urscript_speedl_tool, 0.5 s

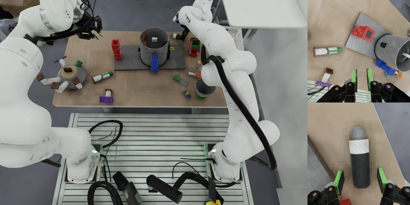R 217 984 968, -24 97 10, 38 -1 93, 62. L -264 707 695, 29 93 23, 78 -36 51, 18. Camera 1009, 2 91 43, 100 -2 0

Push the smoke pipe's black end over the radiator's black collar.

speedl(in_tool([0.001, 0.000, 0.006, -0.01, -0.02, 0.00]), a=5) # right
rq_move(204) # right
speedl(in_tool([0.000, 0.000, 0.000, 0.00, 0.00, 0.00]), a=5) # left
rq_move(200) # left
